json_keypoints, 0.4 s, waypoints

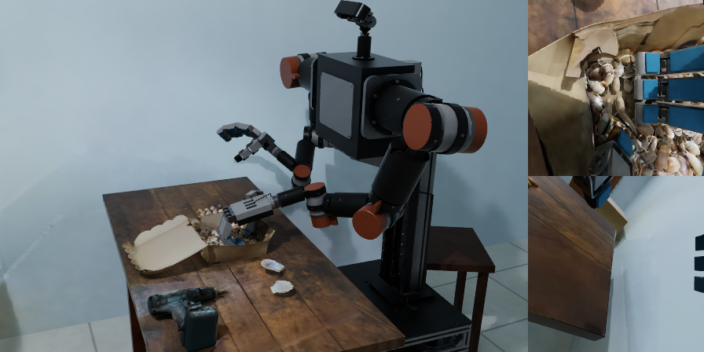R 279 -490 131, 78 -2 -62, 0 100 -2, 141, tips -102 -34 150, -164 -200 127, -134 -218 125, -105 -237 123. L 424 49 14, -13 5 -99, 91 41 -9, 15, tips -99 72 131, -88 98 124, -61 111 120, -35 125 113. Camera 948 1675 859, -32 -88 -34, -94 34 0
{"right": {"points": [185.3, -488.4, 206.0, 279.1, -570.9, 133.2, 279.3, -409.7, 129.5], "thumb": [-101.5, -33.7, 149.5], "index": [-163.9, -200.4, 127.1], "middle": [-134.2, -218.1, 125.2], "ring": [-105.2, -236.8, 122.7]}, "left": {"points": [439.4, 42.7, 132.4, 440.5, 56.0, 11.9, 408.3, 41.4, 15.2], "thumb": [-99.0, 71.8, 131.4], "index": [-88.2, 97.6, 123.7], "middle": [-61.2, 110.9, 120.3], "ring": [-34.9, 124.6, 113.5]}}

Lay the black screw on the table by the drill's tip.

{"right": {"points": [185.3, -488.4, 206.0, 279.1, -571.0, 133.2, 279.3, -409.5, 129.5], "middle": [-134.7, -218.8, 124.7]}, "left": {"points": [440.2, 42.0, 130.5, 437.3, 55.2, 10.4, 411.3, 43.3, 13.1], "thumb": [-98.4, 75.2, 128.8], "index": [-82.3, 88.1, 114.5], "middle": [-55.9, 101.4, 110.8], "ring": [-30.4, 115.6, 103.2]}}
